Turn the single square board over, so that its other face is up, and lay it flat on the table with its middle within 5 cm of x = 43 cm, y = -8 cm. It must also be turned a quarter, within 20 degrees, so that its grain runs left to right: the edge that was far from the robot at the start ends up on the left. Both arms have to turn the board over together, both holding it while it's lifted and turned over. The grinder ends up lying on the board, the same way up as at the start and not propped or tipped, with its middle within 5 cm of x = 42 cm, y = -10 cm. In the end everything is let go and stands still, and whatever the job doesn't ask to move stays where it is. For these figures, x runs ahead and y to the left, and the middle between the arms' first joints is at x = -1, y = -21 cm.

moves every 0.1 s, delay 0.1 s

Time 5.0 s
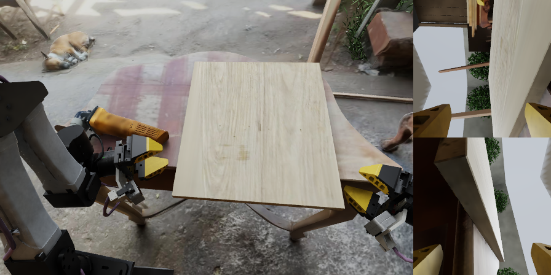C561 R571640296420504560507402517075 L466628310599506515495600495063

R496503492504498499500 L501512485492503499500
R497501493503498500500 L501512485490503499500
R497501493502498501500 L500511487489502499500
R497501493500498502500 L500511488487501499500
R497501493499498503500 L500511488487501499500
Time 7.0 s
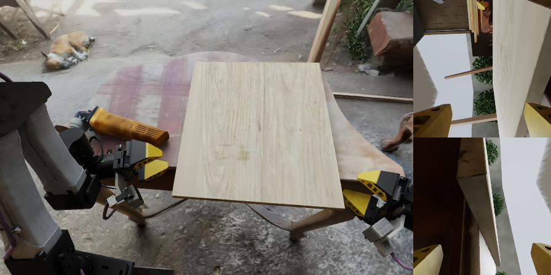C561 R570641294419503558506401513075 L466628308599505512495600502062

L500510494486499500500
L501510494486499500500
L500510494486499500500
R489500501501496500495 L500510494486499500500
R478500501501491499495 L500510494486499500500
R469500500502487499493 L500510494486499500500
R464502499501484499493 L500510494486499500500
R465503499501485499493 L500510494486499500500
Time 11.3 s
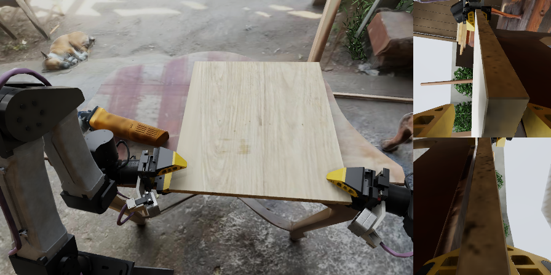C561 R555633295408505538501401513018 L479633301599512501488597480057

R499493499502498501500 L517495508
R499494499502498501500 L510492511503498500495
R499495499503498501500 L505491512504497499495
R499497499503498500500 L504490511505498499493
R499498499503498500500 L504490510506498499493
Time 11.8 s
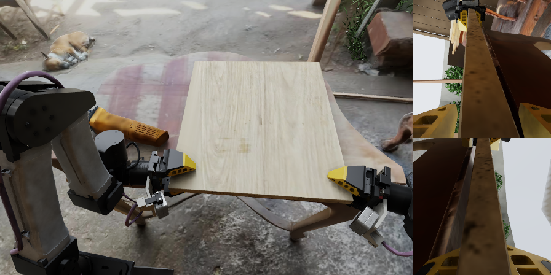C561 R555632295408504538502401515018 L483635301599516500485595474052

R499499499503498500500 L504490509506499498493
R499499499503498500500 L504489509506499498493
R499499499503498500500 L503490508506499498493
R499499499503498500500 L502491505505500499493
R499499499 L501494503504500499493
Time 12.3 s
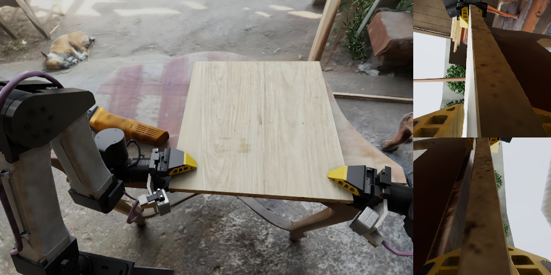C561 R555632295408504538502401514018 L484633302599515502486596476039

R499499499 L501497501502500499493
R499499498 L500501500501500500493
R499499498 L500502499500500500493
R499499497500499501507 L499503499499500501493
R499500497 L499503499499500500493
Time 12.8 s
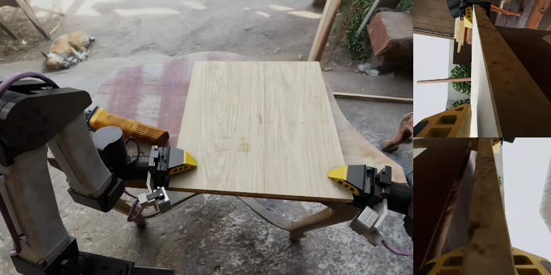C561 R555631295407503538501401511017 L484631303599514503487597480027

R499500497 L499502499499500500493
R499501497 L500502499500500500493
R498501497 L499502499498500500493
R498501496 L499503498496500501493
R498501496 L499504498495500501507
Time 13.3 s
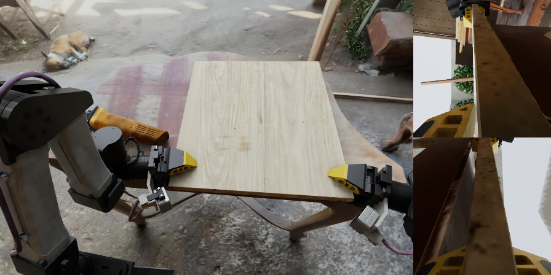C561 R555631296407503538501401511017 L484631304599514503487598484021

R498501497 L499504498494500501500
R498491498496499501500 L499492499492504498500
R497481499493498502500 L498481501490507495500
R497482500493498502500 L499482500490507495500
R498486500494498502500 L500487498493506497500
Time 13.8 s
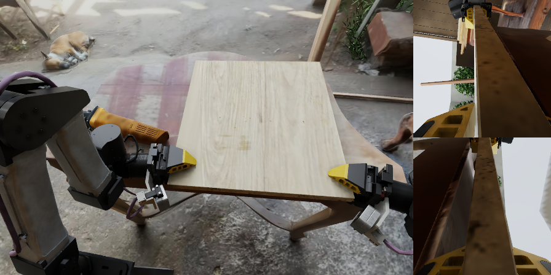C561 R554629295407503537502401514017 L484629304599511500489598481021

R499494500496499501500 L500494497497503499500
R500496500497499501500 L500496498
R500496500 L500496498
R500496500 L500496498
R500497500 L500497498
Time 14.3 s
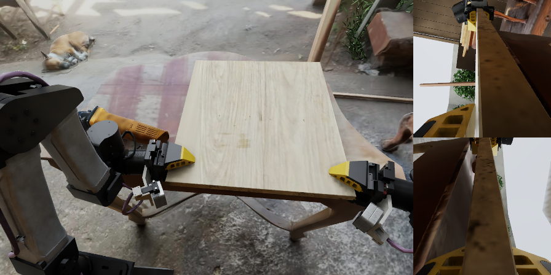C561 R554627295407504537502401516017 L484627304600510498490597478020

R500498500 L500498498
L500499498
L500499498
L500499498
L500499498
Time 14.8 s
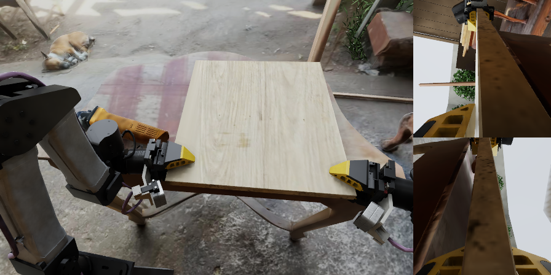C561 R554627295407504537502401517017 L484627304600510498490597477020

L500499498
L500499498
L500500498
L500500498
L500500498
R498478503494498503505 L498478503498505496490
R495456507489496506500 L497456509496508493490
R494439512484495507500 L496440515490509494494
R493435515481494508500 L496436518484509496500
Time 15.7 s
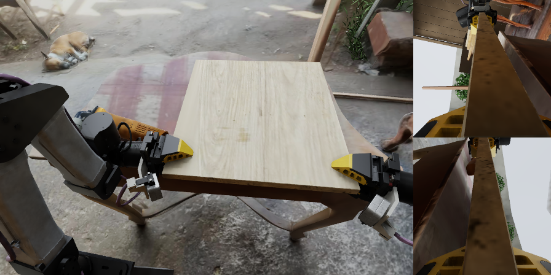C561 R553619297407504536505403524017 L484619307600505494493597475018

R494435518481493508500 L496436522480507499500
R495435521481493508500 L496436526481505500500
R495435524481493507500 L497435529481502500506
R496435526480494507500 L498434530480500501500
R496435523480494507500 L499431526480499501500
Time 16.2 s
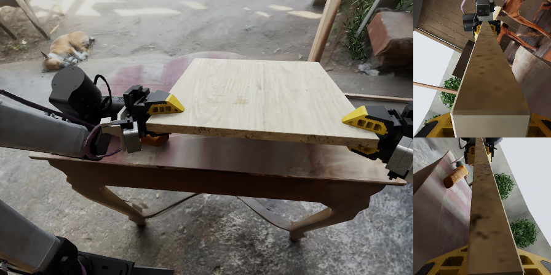C561 R552595307405505531512413549018 L482595317599501487492587450017

R497434520480495507500 L499429523480499501500
R497434517480495507490 L498426519480498500490
R498434516480495507490 L498424518481498500490
R500436515480496507490 L500424518481498499490
R501439516481496508490 L501425517481498499490
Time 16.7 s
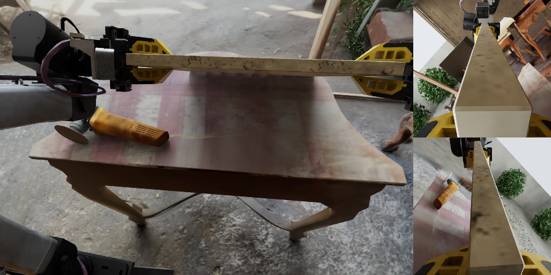C561 R550571317404507528517434573018 L481572326599501485488566426017

R503446515481496508490 L503431517481498499490
R505452516482497507490 L505437520482499498490
R509457516483498507490 L510444522483499498490
R512459515483500507490 L513446523483500497490
R514462511483501507490 L516450522483501497490
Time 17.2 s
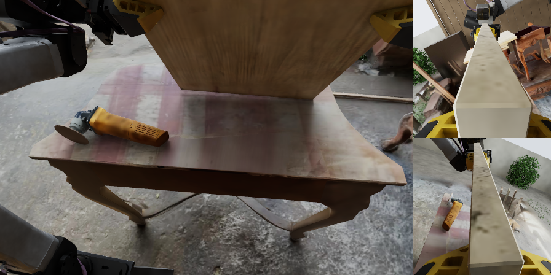C561 R551554324404508526521465591018 L482553335599502484484534407017

R515463509483501508490 L519451521483502497490
R516467509484502508490 L519456521484502497490
R517470510486502508490 L518459520486502497490
R516476510486502508490 L517467518486501497490
R516482510485502508490 L517473519484501498490
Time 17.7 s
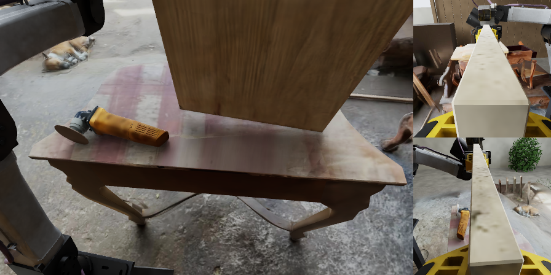C561 R557546330405510529529500596018 L489544345598501478478499402017

R518489510484502509490 L519481519483501498490
R519494511482502509490 L522486521481502499490
R519499511481502510490 L523492522480502499490
R520502511480503511490 L524495523479501500490
R518506511479502511490 L522499522478501500490
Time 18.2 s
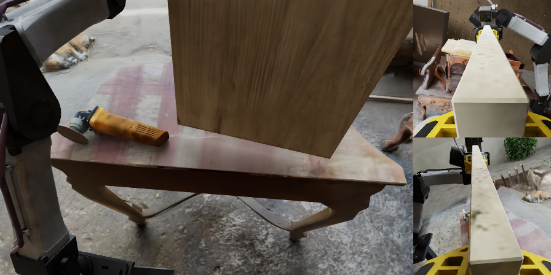C561 R563546335406511532534528590018 L496545354597501474475471407017

R516508512478502512490 L520501522476500500490
R513514515478501512490 L516507523476499500490
R511521516478501512490 L514514523476498501490
R509516512483500511490 L511509517481497500490
R508519510484500510490 L510511515483497500490
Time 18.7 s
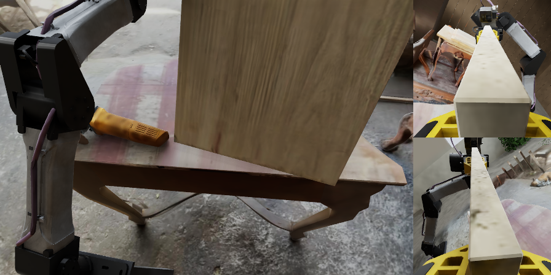C561 R568555342406512532533555577019 L501555363596500472477444420017

R507521509486500510490 L510514515485497499490
R508528511485500510490 L510521517485497500490
R507523509488500509490 L509516514487497499490
R507526509487500509490 L509519514487497499490
R506525507487501509490 L509518513487497500490
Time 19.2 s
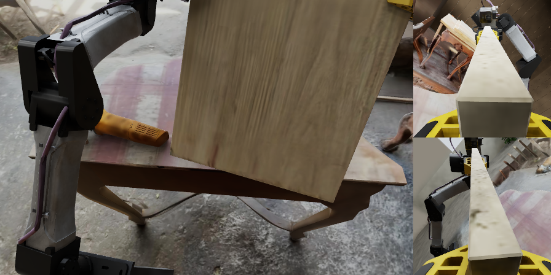C561 R569568347406512530530569566019 L503567368596500472480430432017

R506528507487501509490 L509520513486497500490
R506520505489501509490 L508512511489497499490
R506526505487501509490 L508518511487496500490
R506530506486501510490 L508522512485496501490
R506536506483501511490 L508529513483496501490
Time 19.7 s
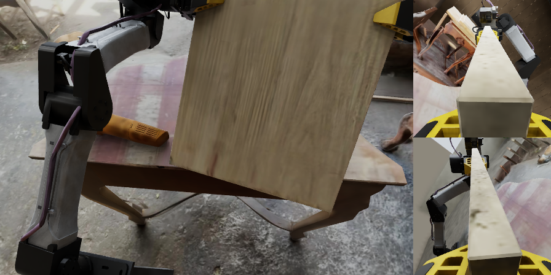C561 R570579350405512529528577558019 L504579371596499472482422440017

R505530505485501510490 L508523512485496501490
R505533505485502510490 L508526512485496501490
R505532504485502510490 L508526512485496501490
R506535505484502510490 L508528512484496502490
R505528504485502510490 L508521511485496501490
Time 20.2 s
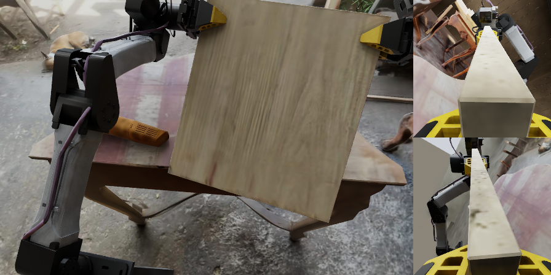C561 R571592352405512528525585547018 L504593374596499472485414451017

R505532504485502510490 L508525512485495501490
R506532504485502510490 L508525512485495501490
R506532504486503510490 L508525512486495501490
R506536504486503510490 L508529513486494501490
R505535504487503509490 L508528513487493501490
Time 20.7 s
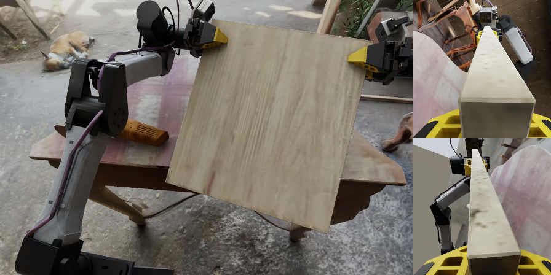C561 R571608354404512526520592533018 L505609375596499472489406466017

R505527504490503508490 L508519513490493500490
R505523504492503507490 L509515513492492500490
R506520504494503507490 L509512514494492499490
R506519504495503506490 L509511514495491499490
R505517503496502506490 L509508513496491499490
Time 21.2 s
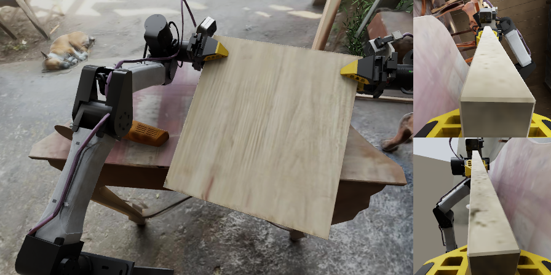C561 R571618355404511526517596521018 L505619376596499473492403478017

R505515502497502506490 L509507513497491499490
R505513502498502505490 L509505513498491498490
R505513502498502504490 L509505513498491498490
R505512501498502504490 L509505513498490498490
R505510501499502504490 L509503513499490498490
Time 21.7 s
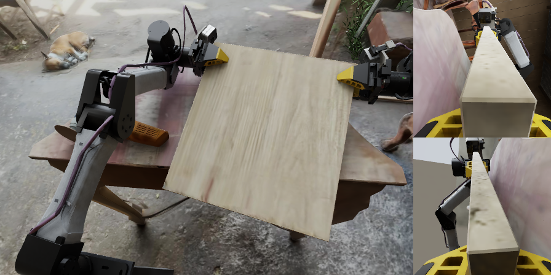C561 R571623355404510526514598515018 L505624376596499473494401484017

R505509502500502503490 L509501514500490498490
R505508502500502503490 L509501514500490498490
R505508502500502503490 L509501514501490498490
R506506502501502503490 L509499514501490498490
R505505502502502502490 L509498514502490498490
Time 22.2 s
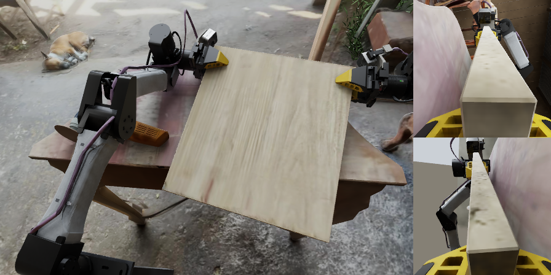C561 R571625355404510526513598513018 L505626376596499473495401486017

R505504502502502502490 L509497514502490498490
R505504501502502502490 L509497514502490497490
R504503501502502502490 L509496514502490497490
R504503501502501502490 L509496514502490497490
R504501501502501502490 L509495514503490497490
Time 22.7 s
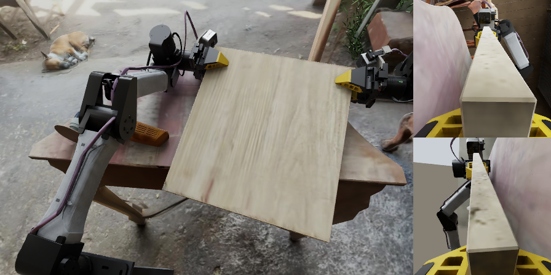C561 R571626355404509526513598512018 L505627376596499473495401487017

R503499501503501502490 L508493513503491498490
R503496501503501501490 L507491513503491498490
R501494501 L506491513503492498490
R500494501 L504491512502493498490
R498494501 L502491512502493498490
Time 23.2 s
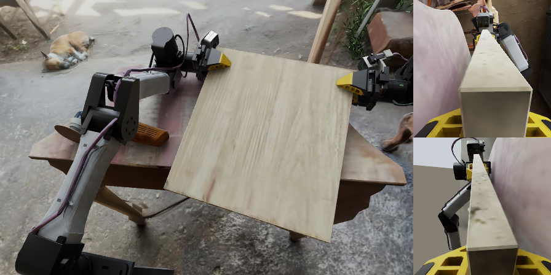C561 R573628355404508528511599511018 L507628376597498475495401487017

R497495501 L501492511502494498490
R498496501 L500494510501494499490
R499497500 L499495510501494499490
R499498500 L499495509501495499490
R498498500 L498496508501495499490
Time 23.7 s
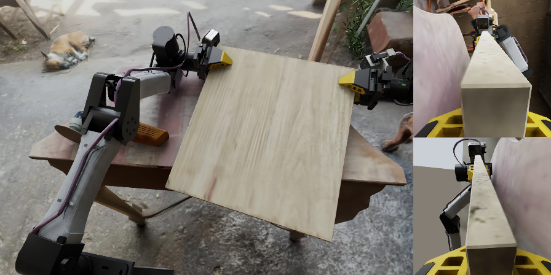C561 R574627355404507529511599512018 L508627377597498476494401486017

R498498500 L498496508501495499490
R498498500 L498496508501496499490
R498498500 L498496507501496499490
R498498499 L498496506501496499490
R498498499 L499496505501497499490
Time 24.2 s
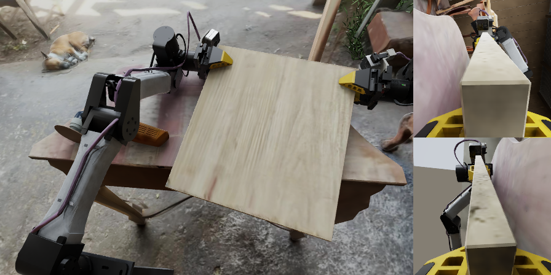C561 R574627355404506529510599513018 L508627377597498477494401486017

R497499499 L500497505
R497499499 L500497504
R498499499 L500497504
R498500499 L500498504
R498501499 L500498504
